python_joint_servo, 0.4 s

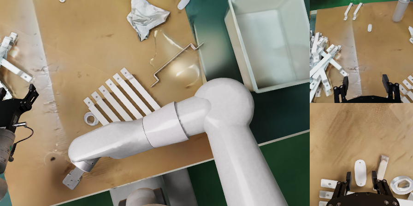R joints 69 3 -108 -92 10 50 54, 239 96 45, -6 8 -100, 77 63 0, 41. L joints -8 53 16 -131 -86 46 50, 458 231 273, 80 -11 -59, -13 -99 0, 71. Camera 300 -80 874, 5 -6 -100, -27 -96 4
right.servo_j([1.201, 0.052, -1.877, -1.600, 0.176, 0.874, 0.940])
right.gripper.move(0.041)
left.servo_j([-0.141, 0.924, 0.286, -2.282, -1.504, 0.806, 0.869])
left.gripper.move(0.071)

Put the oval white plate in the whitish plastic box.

right.servo_j([1.169, 0.074, -1.870, -1.581, 0.179, 0.819, 0.921])
right.gripper.move(0.042)
